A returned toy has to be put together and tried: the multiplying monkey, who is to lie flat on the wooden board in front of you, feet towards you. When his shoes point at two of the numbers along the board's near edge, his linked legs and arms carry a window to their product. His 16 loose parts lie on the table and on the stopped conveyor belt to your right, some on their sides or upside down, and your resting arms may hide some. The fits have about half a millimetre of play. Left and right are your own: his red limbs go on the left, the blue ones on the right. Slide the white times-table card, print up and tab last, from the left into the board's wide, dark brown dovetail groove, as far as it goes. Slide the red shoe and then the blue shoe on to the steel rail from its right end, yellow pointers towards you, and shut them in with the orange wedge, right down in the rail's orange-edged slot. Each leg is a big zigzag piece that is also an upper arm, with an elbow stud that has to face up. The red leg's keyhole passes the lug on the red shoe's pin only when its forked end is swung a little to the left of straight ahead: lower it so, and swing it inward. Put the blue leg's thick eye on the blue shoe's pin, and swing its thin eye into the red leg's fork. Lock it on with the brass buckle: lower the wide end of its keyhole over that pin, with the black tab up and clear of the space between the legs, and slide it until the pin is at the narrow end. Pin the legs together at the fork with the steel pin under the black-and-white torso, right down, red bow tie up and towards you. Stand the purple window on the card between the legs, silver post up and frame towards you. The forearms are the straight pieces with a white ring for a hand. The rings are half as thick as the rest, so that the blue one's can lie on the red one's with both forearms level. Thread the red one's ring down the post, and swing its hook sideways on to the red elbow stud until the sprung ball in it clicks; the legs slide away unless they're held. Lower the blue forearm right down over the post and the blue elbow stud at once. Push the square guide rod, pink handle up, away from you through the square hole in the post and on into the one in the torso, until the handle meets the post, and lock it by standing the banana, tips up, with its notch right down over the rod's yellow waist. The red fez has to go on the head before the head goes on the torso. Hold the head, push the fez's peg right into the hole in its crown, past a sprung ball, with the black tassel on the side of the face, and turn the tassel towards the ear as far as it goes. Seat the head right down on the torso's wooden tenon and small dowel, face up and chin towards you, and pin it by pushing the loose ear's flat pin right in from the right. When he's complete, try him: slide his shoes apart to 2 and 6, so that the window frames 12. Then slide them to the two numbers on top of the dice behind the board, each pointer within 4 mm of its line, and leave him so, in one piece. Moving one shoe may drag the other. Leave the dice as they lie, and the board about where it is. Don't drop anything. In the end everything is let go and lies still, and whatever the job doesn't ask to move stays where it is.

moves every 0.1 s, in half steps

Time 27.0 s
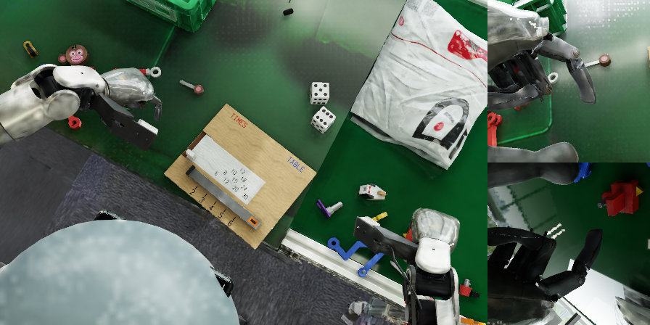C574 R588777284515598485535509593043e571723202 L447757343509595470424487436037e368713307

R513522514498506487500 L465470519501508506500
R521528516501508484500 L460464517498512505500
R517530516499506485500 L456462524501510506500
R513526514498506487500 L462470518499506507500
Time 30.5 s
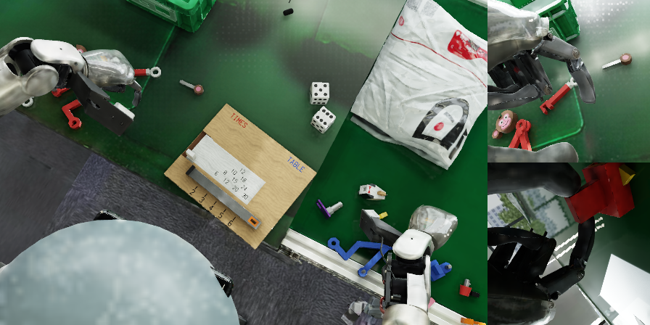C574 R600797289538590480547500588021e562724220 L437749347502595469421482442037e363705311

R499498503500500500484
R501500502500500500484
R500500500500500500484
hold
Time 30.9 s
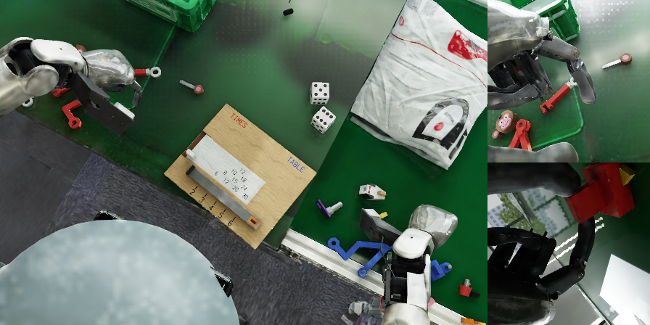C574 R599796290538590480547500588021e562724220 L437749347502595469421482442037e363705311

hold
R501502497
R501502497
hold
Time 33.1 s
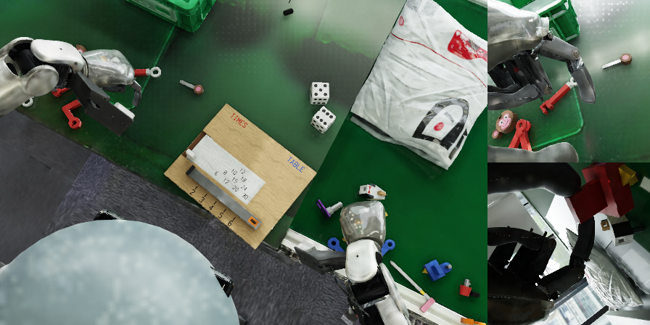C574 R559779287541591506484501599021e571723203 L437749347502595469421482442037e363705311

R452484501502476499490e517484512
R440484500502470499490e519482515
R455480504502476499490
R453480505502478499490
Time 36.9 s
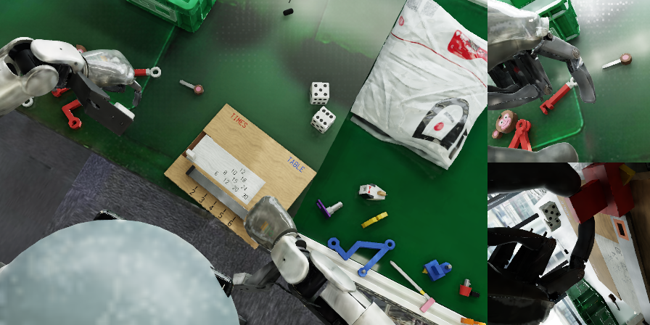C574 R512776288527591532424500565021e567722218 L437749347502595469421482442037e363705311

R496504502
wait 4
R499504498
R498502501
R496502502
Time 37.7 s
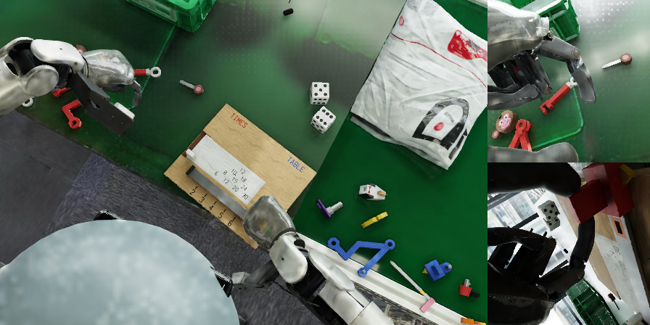C574 R512776288527591532424500565021e566722219 L437749347502595469421482442037e363705311

R495502503
R495502504
R495502504
R495502504
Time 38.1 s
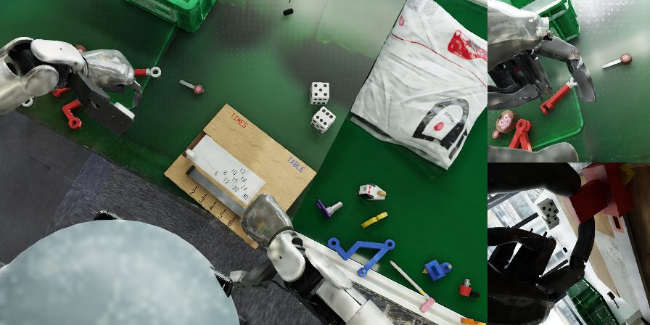C574 R511776289527591532424499565021e565722219 L437749347502595469421482442037e363705311

R495502504
R497502504
hold
hold
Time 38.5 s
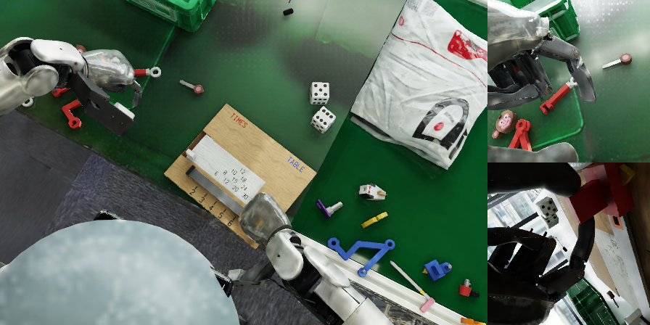C574 R510776289527591532424499565021e565722220 L437749347502595469421482442037e363705311

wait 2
R497502504
R492500506
R488500508
R488500508500498500490
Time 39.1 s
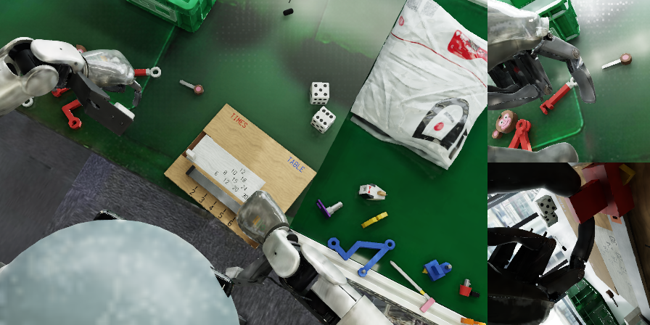C574 R509776291527591532424500565021e563722221 L437749347502595469421482442038e363705311

R488500508
R488500508
R485500510
R485500510
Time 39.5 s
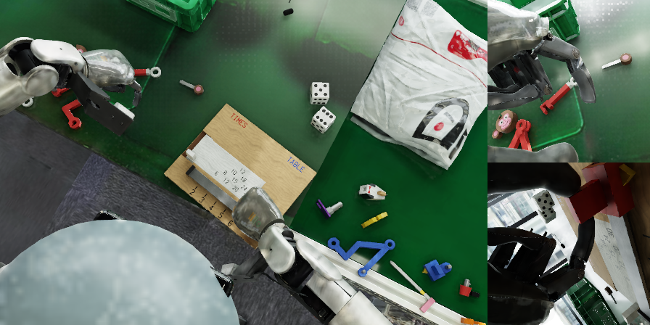C574 R506776292527591532424499565021e561723223 L437749347502595469421482442038e363705311

R484500512
R482500513
R480500514
R480500514
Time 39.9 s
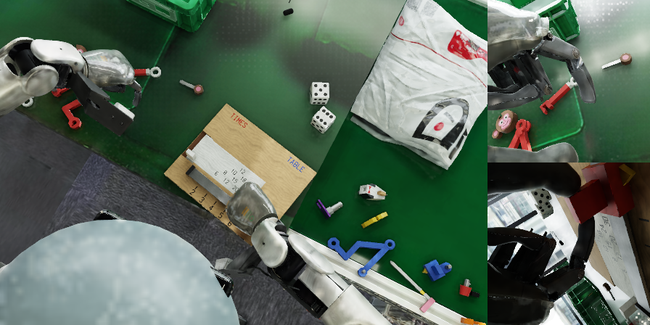C574 R503776295527591533424499565021e558723226 L437749347502595469421482442038e363705311

R477500516
R475500517
R474500519
R474500519
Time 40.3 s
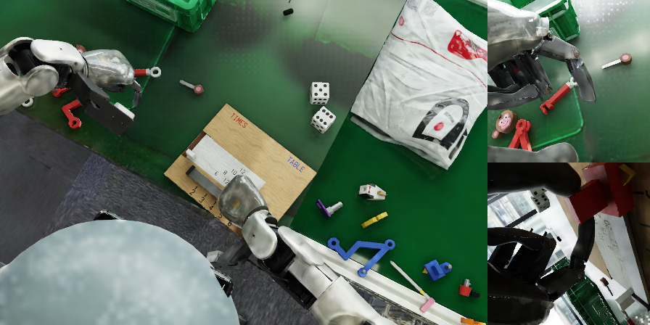C574 R498776299527591533424499565021e554723230 L437749347502595469421482442038e363705311

R473500518
R475500517
R475500517
R473500518
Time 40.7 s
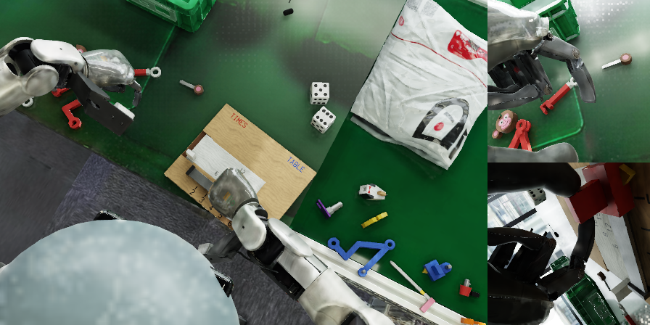C574 R494776303527591533424499565021e549723233 L437749347502595469421482442038e363705311

R473500518
R473500518
R473500518
R473500518
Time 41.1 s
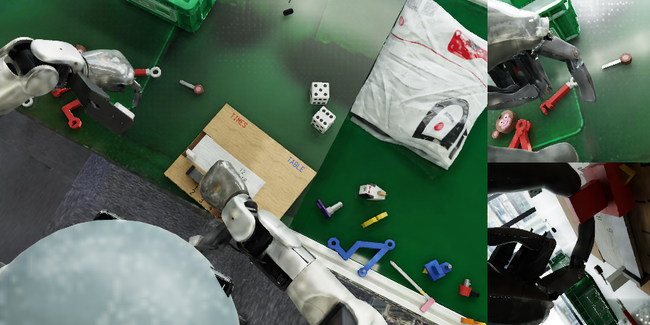C574 R489776307527591533424499565021e543722237 L437749347502595469421482442038e363705311

R473500518
R473500518
R477500516
R479500512
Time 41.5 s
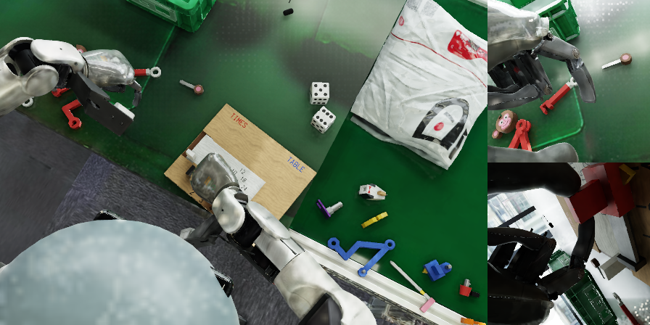C574 R484776310527591533424499565021e538721240 L437749347502595469421482442038e363705311

R483500511
R489500505
R491500504
R489500505
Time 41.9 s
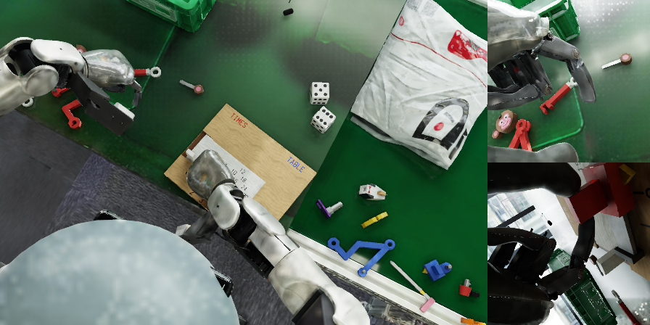C574 R483776312527591533424499565021e535720241 L437749347502595469421482442038e363705311

R487500506
R487500506
R487500506
R492500502
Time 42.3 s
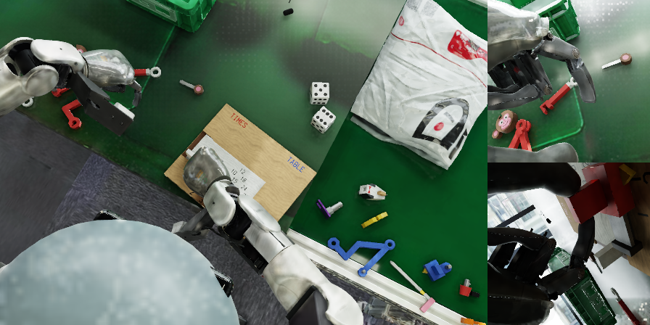C574 R481776313527591533424500565021e532719242 L437749347502595469421482442038e363705311

R496500500
hold
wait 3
R497500499500498500518
R497500499500498500518
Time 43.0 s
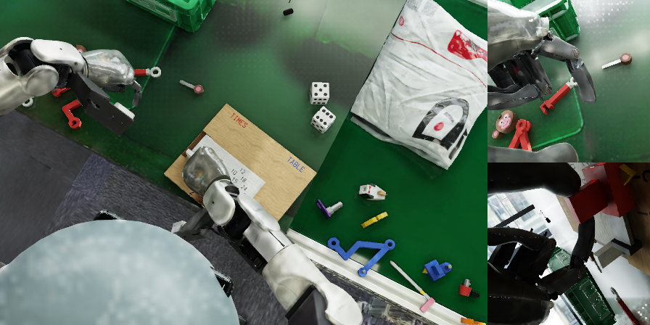C574 R480776313527591533423500564024e532719243 L437749347502595469421482442038e363705311

R499500498500500500514
hold
hold
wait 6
R496480497
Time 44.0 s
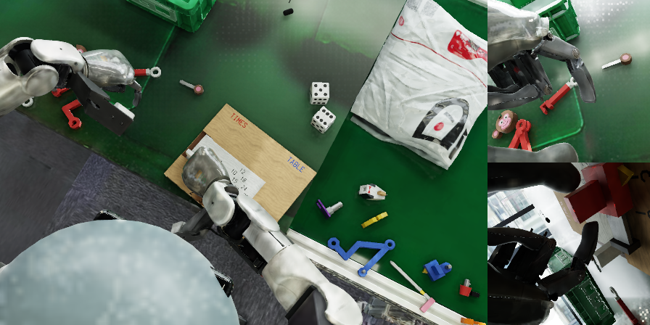C574 R480776313527591532423500564029e533719242 L437749347502595469421482442038e363705311

R494460492
R521456488500502500512
R549462483501504497512
R555474485500504496506
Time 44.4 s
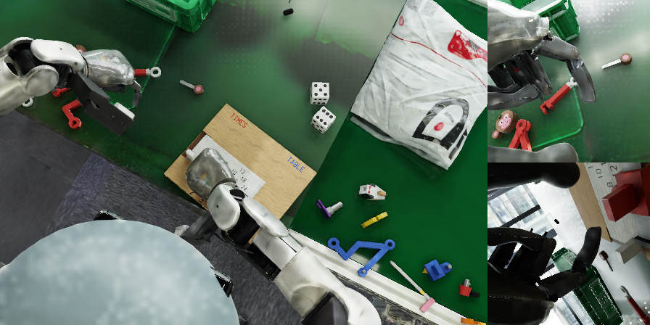C574 R483768310528591532424500565038e539719241 L437749347502595469421482442038e363705311

R557480484501504497500
R564482480498506496500
R573484480498508496500e565490482
R548488488e544488490
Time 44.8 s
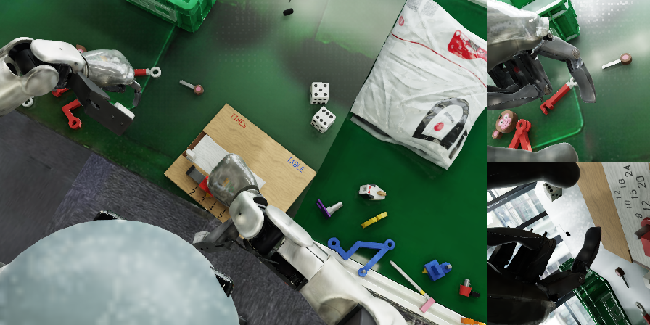C574 R496764306531590530427502569038e552719237 L437749347502595469421482442038e363705311

R553494490500504496500
R560494482500504496500
R575494480499506494500
R551496486498504496500
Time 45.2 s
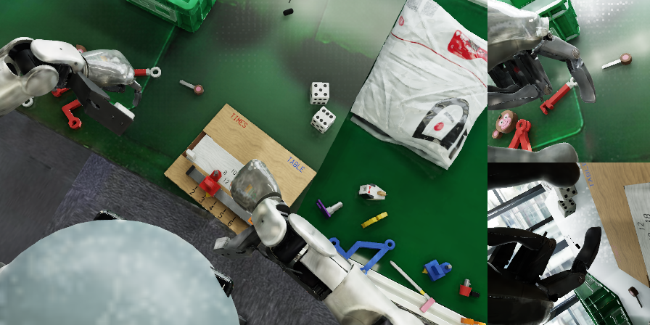C574 R507763302534590528430505571038e560717232 L437749347502595469421482442038e363705311

R549500487499506498500
R559504480500506496500
R573508476500506496500
R548506484
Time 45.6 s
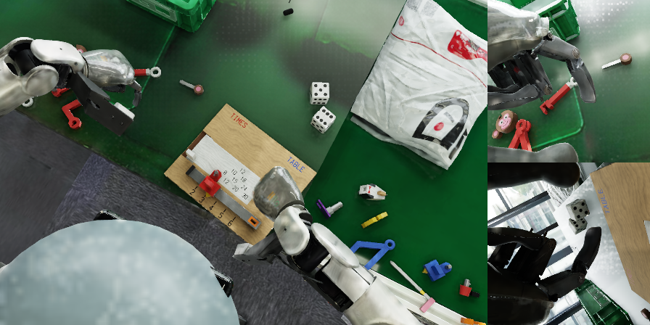C574 R519764299537589527432506573038e568716227 L437749347502595469421482442038e363705311

R548510484498506496500
R557514479498506496500
R571518477498506496500
R548512484
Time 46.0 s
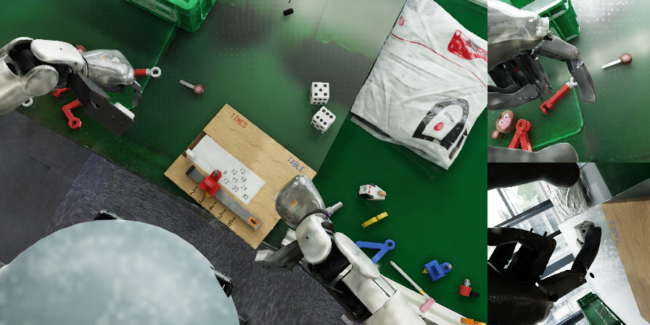C574 R530766295540588525435508576038e573715221 L437749347502595469421482442038e363705311

R546514485498504496500
R555518480499506498500
R570522475498508496500
R549516483498504496500
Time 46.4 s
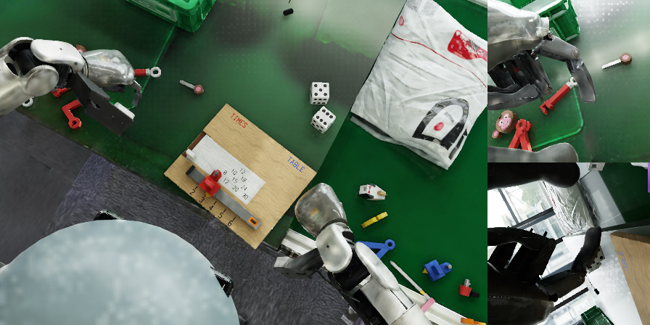C574 R539769291542588523438509578038e577714216 L437749347502595469421482442038e363705311

R548516484498504496500
R556518482498506496500
R571522477498508496500
R548514484e509500473
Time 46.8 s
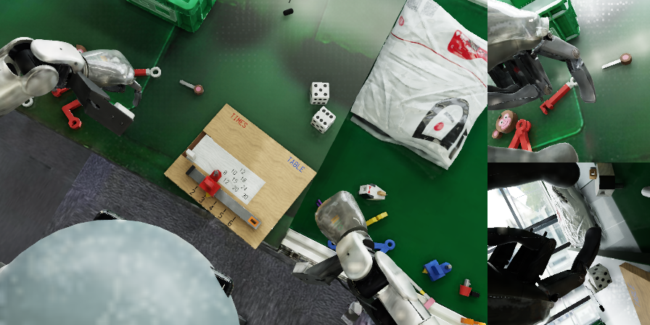C574 R550772288544587521441510580038e581712210 L437749347502595469421482442038e363705311

R547516482498504496500e507502474
R554522478498504496500
R569524473497506495500
R547514482498504496500
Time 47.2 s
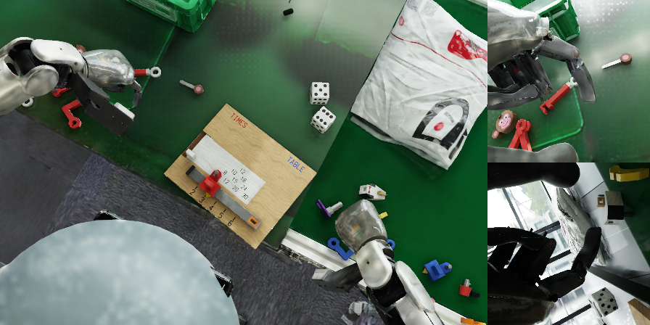C574 R562776284548586519444513582039e583711205 L437749347502595469421482442038e363705311

R545514483499506498500
R556518482499506498500
R570524475496506495500
R545514483
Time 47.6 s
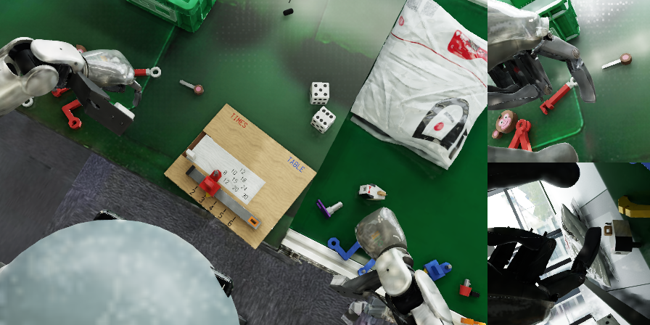C574 R573779280550585516447515584039e584710202 L437749347502595469421482442038e363705311

R546514485499504498500
R556518482501506497500
R569522473497508495500
R545514483
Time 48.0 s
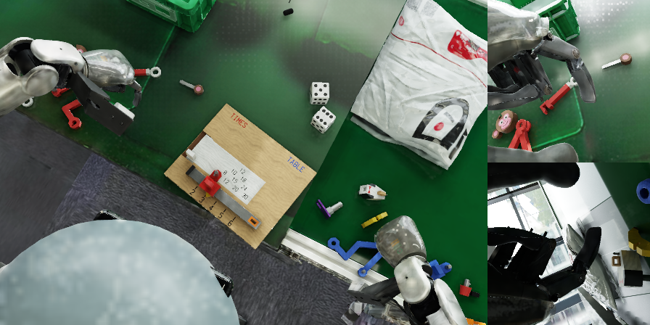C574 R584783277552584514451516586039e585709200 L437749347502595469421482442038e363705311

R546514485499504498500
R556518482499506498500
R564520476498508496500
R541514484
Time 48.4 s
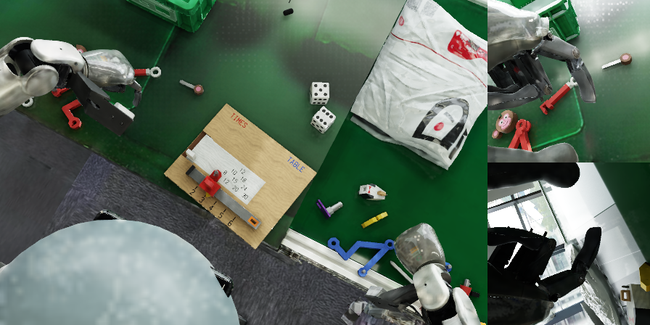C574 R594786273554583512454517587039e586709199 L437749347502595469421482442038e363705311

R535512485499502498500
R534512488499502498500
R531510490499504498500
R522508494
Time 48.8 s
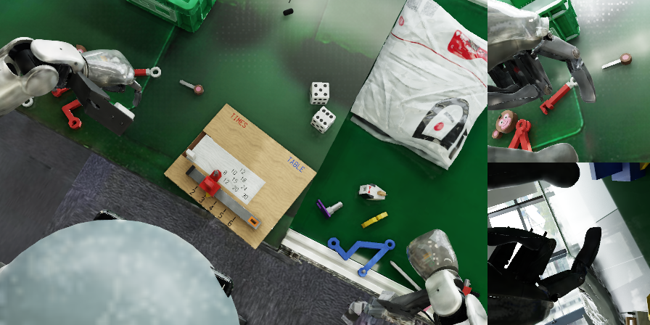C574 R601788271555583510457518588039e586709199 L437749347502595469421482442038e363705311

R516506497
R514506498499502498500
R511504499
R509502500
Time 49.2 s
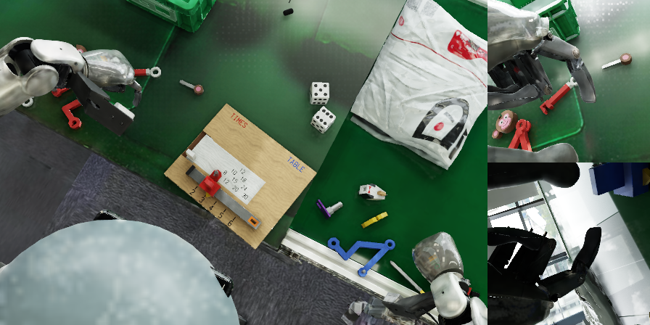C574 R604789269556582509458519589039e585709199 L437749347502595469421482442038e363705311

R511502499
R511502499
R508502503
R504500505
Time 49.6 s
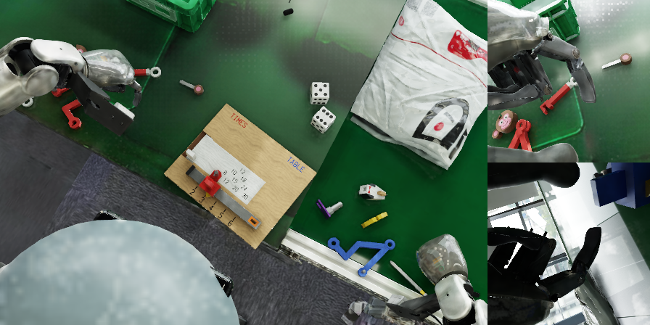C574 R606790268556582509458519589039e585709200 L437749347502595469421482442038e363705311

R500498504
R498498505
R498498505
R498498505
R498498505
hold
